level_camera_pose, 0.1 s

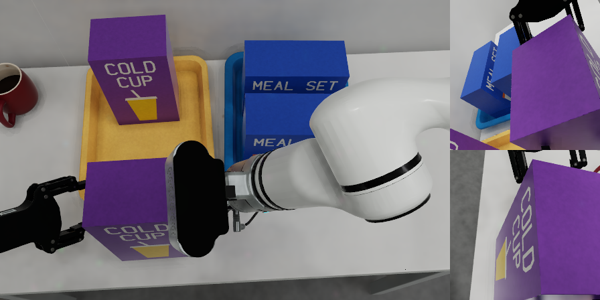R -40 545 182, -43 87 22, -5 -27 96, 50. L -197 549 171, 63 60 48, 7 58 -81, 51. Camera 772, 0 91 42, 100 0 0
R490636295457587522495473596050 L451637293563560548507558419051

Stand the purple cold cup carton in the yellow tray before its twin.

R486628294452585520493473596050 L454630292567558547507558419050
